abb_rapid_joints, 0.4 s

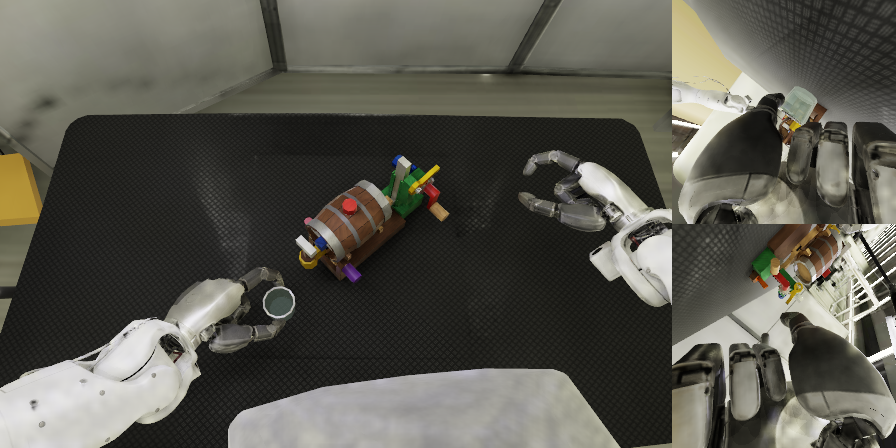R joints 56 -63 17 80 -61 -8 13, 547 -247 146, 29 82 -49, -95 31 -2, 35, tips -42 -75 200, -38 -115 199, -18 -77 99, 1 -78 93, 19 -85 82. L joints 60 -69 -13 107 -80 -28 -2, 369 149 63, 9 -71 -70, 99 13 -1, 45, tips -51 72 198, -51 129 200, -21 74 101, -1 77 95, 18 83 84. Camera 176 52 786, 42 0 -91, 1 -100 0
T_ROB_R: MoveAbsJ [56.4,-63.0,17.1,79.7,-61.4,-7.6,12.7], vmax, fine, tool0;
T_ROB_R: g_MoveTo 34.8;
T_ROB_R: Set_thumb [-42.4,-75.3,199.7];
T_ROB_R: Set_index [-38.2,-115.4,199.1];
T_ROB_R: Set_middle [-18.5,-76.9,99.2];
T_ROB_R: Set_ring [1.3,-78.3,93.2];
T_ROB_R: Set_little [19.1,-84.8,82.0];
T_ROB_L: MoveAbsJ [60.3,-69.1,-12.6,107.5,-80.4,-28.2,-1.5], vmax, fine, tool0;
T_ROB_L: g_MoveTo 45.4;
T_ROB_L: Set_thumb [-51.1,71.8,198.5];
T_ROB_L: Set_index [-50.8,128.7,200.2];
T_ROB_L: Set_middle [-21.0,74.2,101.4];
T_ROB_L: Set_ring [-1.0,76.8,94.7];
T_ROB_L: Set_little [17.6,82.9,83.7];

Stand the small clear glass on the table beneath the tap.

T_ROB_R: g_MoveTo 37.0;
T_ROB_R: Set_thumb [-42.3,-75.6,199.6];
T_ROB_R: Set_index [-38.0,-115.0,199.0];
T_ROB_L: MoveAbsJ [55.7,-61.1,-6.9,100.0,-79.8,-29.0,-6.7], vmax, fine, tool0;
T_ROB_L: g_MoveTo 0.0;
T_ROB_L: Set_thumb [-51.6,71.0,198.7];
T_ROB_L: Set_little [17.5,83.1,83.5];
